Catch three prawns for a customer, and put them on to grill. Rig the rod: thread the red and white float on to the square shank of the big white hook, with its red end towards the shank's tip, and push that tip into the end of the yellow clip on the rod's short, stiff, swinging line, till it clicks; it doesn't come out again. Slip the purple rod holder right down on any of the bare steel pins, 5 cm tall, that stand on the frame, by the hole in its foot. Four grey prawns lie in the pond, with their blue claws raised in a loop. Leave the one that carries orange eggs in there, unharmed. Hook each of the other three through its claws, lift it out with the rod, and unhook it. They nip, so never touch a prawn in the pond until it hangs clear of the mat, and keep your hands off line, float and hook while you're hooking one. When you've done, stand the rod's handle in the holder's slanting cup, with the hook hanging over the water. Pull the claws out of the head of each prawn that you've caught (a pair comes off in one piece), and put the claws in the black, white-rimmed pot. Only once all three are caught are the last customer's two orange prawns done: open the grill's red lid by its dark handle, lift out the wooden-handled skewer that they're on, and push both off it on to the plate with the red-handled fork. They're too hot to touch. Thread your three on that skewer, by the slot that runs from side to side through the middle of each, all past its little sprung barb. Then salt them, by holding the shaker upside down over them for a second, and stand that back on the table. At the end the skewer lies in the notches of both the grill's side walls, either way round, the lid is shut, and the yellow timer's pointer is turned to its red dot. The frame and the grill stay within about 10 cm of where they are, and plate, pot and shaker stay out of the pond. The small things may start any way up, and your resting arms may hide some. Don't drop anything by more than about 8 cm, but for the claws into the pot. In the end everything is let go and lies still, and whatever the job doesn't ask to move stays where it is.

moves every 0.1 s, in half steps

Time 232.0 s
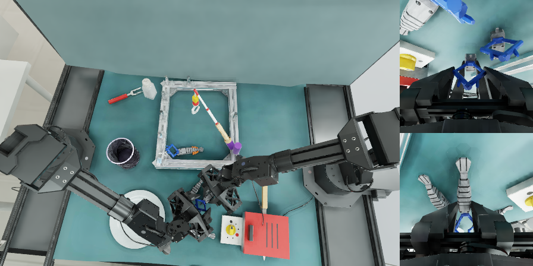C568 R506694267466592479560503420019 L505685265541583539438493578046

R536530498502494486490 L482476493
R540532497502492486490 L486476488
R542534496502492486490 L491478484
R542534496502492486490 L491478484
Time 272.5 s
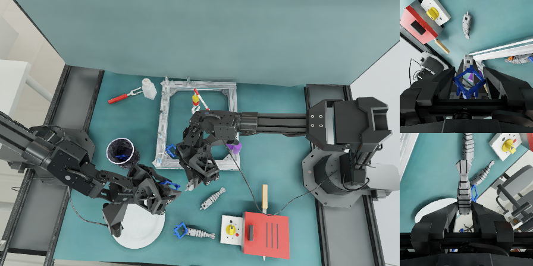C568 R495669275495584446556458429019 L483657275560580506437542566045

R504512502 L438508545485466524490
R499528498508494504490 L436510544485466524490
R491544492518486514490 L437510543485464524490
R489556483525480519490 L436512544487464525490
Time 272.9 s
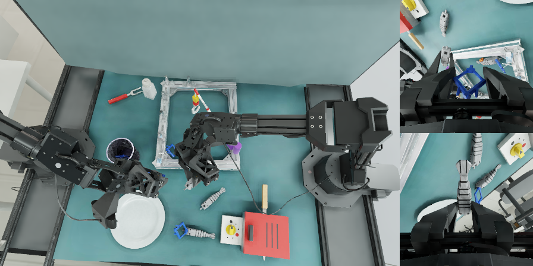C568 R494673276492587451561466429019 L472658283546588511420537547045

R488558471526478521490 L437512543485466527490
R490558470526478521490 L436512544485466527490
R488556474524478522490 L437512543485464524490
R489554479527478522490 L436512541485466524490
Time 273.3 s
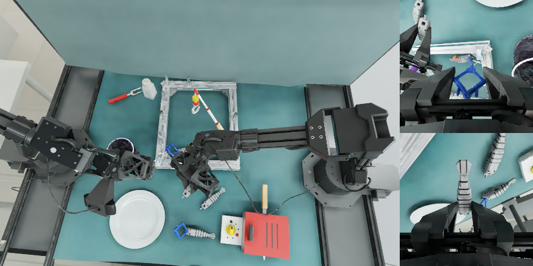C568 R491681272485592463573485434019 L460660291531594511407527526045

R489554479527478522490 L436514541484466525490
R493568480519482515490 L438514540485466527490
R499584486510488507490 L438514537487468525490
R504570495506494501490 L457512526492478519490
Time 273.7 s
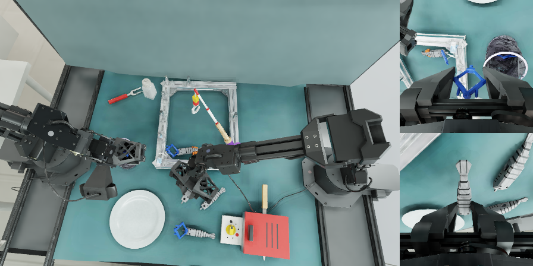C568 R489691269479593470579499439019 L450661298517598508401516505045

R505558496 L455510527489478519490
R506556495 L446512531487472523490
R506542495 L441512535485470524490
R506528495 L447514530489474521490
